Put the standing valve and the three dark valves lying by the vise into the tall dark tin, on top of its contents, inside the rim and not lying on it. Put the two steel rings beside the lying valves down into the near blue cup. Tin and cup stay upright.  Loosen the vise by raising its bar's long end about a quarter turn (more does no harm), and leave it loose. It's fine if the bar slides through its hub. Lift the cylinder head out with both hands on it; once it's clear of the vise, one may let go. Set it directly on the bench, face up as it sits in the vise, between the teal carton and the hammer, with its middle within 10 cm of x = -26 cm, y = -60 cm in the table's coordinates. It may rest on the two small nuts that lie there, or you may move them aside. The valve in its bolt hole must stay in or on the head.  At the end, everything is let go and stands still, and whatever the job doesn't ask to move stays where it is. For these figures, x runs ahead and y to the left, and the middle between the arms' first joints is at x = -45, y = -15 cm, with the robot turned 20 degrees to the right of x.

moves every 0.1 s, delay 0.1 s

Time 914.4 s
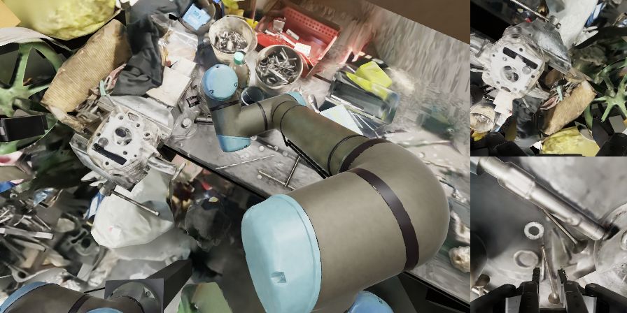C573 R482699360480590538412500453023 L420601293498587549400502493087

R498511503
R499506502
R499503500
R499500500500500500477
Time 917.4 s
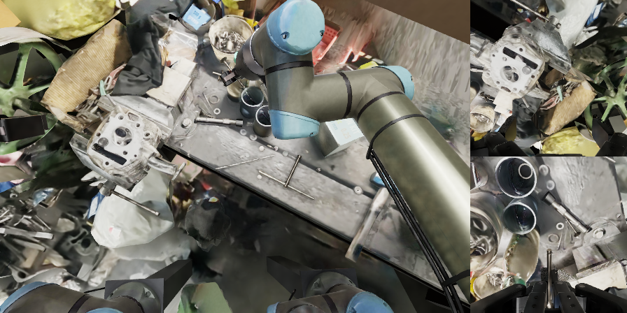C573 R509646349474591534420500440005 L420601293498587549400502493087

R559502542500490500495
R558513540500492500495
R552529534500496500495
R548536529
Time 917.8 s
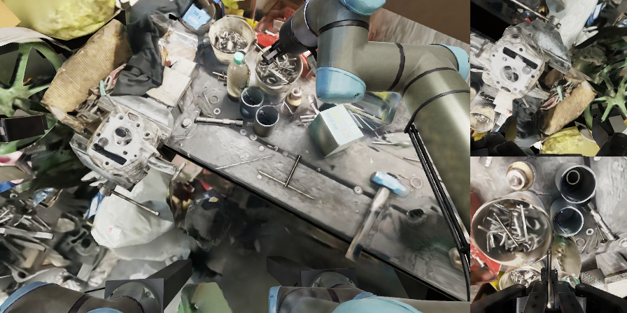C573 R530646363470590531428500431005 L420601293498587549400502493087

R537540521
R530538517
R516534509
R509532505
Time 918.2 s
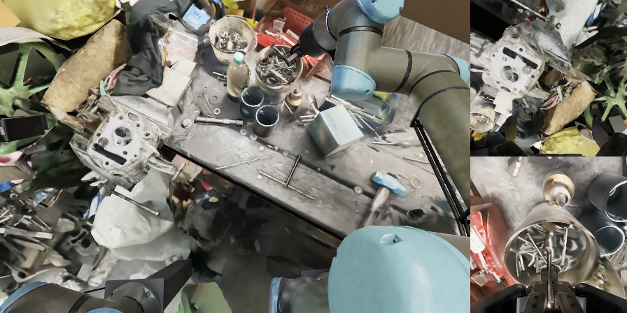C573 R543659370470590531429500430005 L420601293498587549400502493087

R502526501
R501520501
R500514500
R500511500
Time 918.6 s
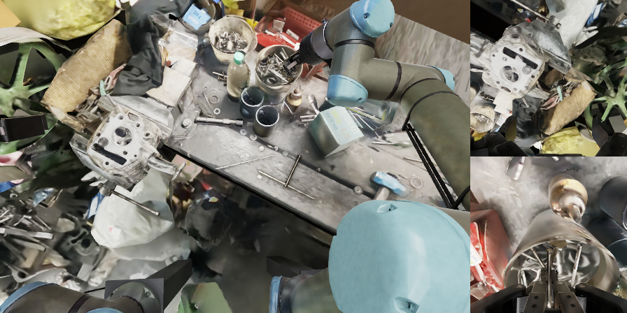C573 R544668371470590531429500430005 L420601293498587549400502493087

R500507500500500500514
R500503500500501500511
R500501500499501500511
hold
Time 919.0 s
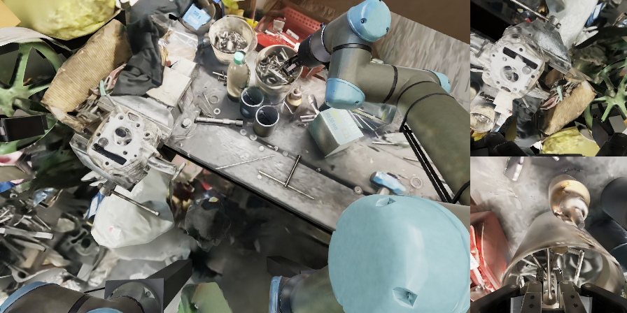C573 R544670371470590531428500430016 L420601293498587549400502493087

hold
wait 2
R500495500
R500489500
R495477495500502500500
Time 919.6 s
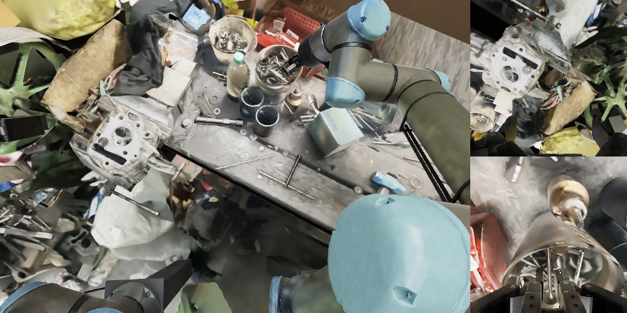C573 R544670371470591530428499431016 L420601293498587549400502493087

R490468491500504500500
R472474477499512499500
R459484466497518497500
R447495457496525496500
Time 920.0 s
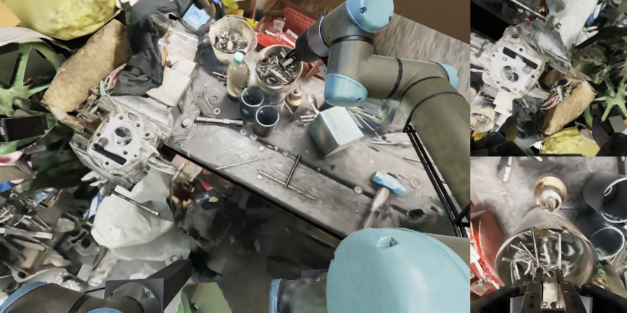C573 R539661366474591531422499437016 L420601293498587549400502493087

R447498457495526496500
R444511464494529497519
R444520470494531498519
R444532482494528499518
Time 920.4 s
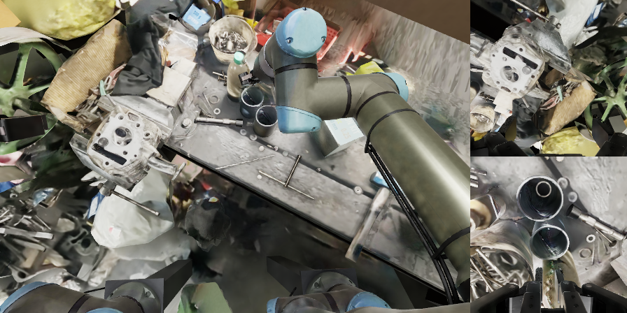C573 R519663352489594531406500467023 L420601293498587549400502493087

R445536489495524499506
R452538497496519499500
R458535498496518499500
R471531501498511500500
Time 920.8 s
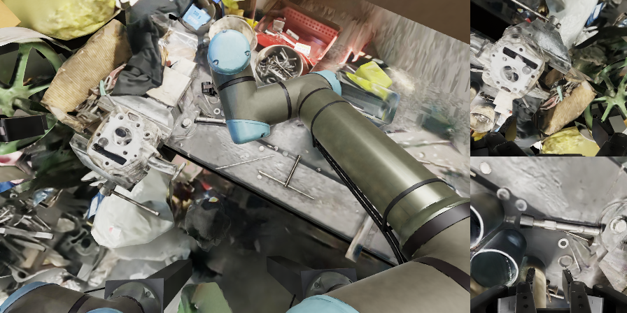C573 R500675348499596527400500496035 L420601293498587549400502493087

R478528502498506500500
R490521502
R495515501
R500506501
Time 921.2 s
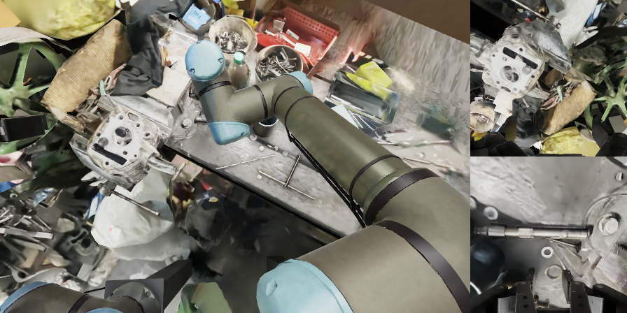C573 R493684349501597525400500504035 L420601293498587549400502493087

R501504500
hold
hold
R501505500
R501509500
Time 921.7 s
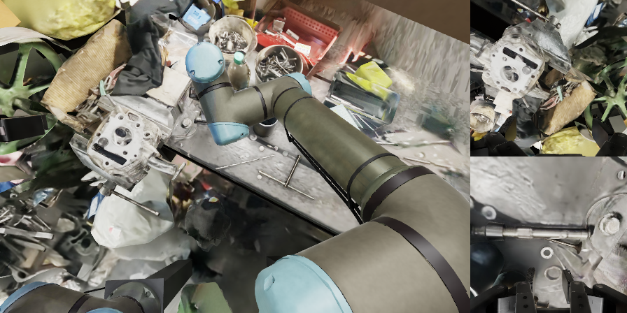C573 R493686349501597525400500504035 L420601293498587549400502493087

R501520502
R501528504
R501531504
R501528503
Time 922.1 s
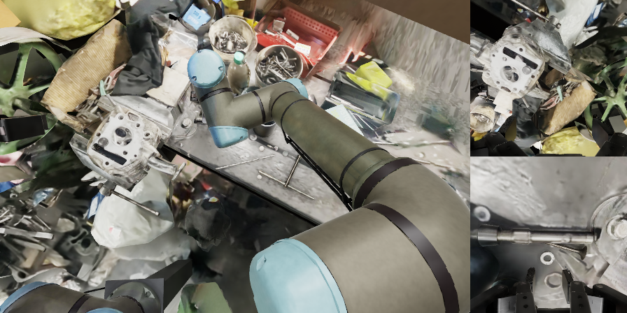C573 R493693350501597525400500504035 L420601293498587549400502493087

R501521502
R501518502
R501512502
R501510501
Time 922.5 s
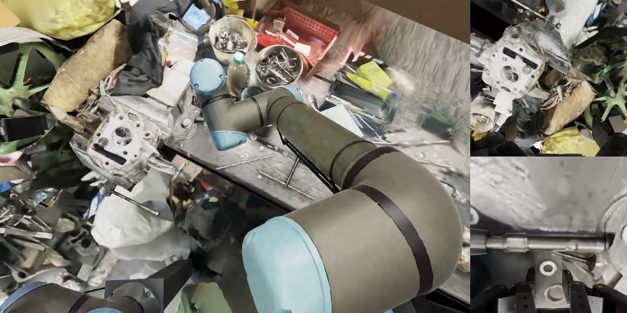C573 R493700351501597525400500504035 L420601293498587549400502493087

R501507501
R500506500
R500504500
hold
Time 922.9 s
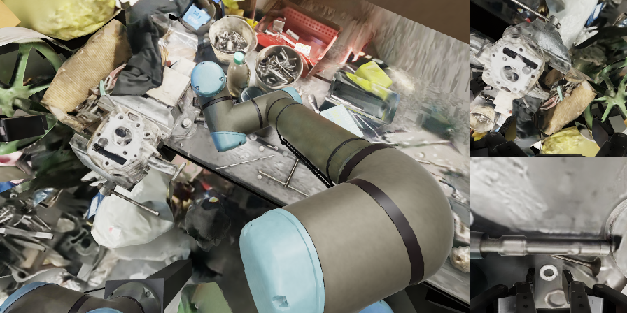C573 R493703351501597525400500504035 L420601293498587549400502493087

hold
hold
R500500500500500501464
R500500500500501501464
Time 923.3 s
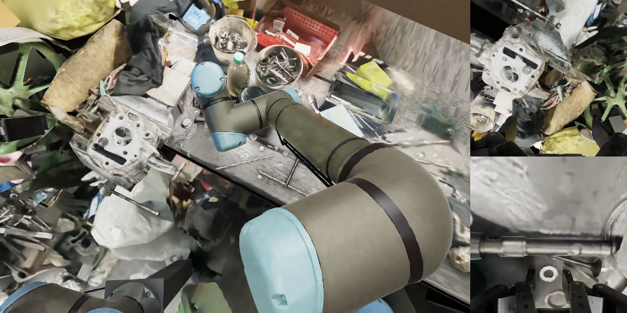C573 R493703351501597525400500504034 L420601293498587549400502493087

R501500500500501500466
R500500500500501500478
R501500500500500500478
R500500500500500500478
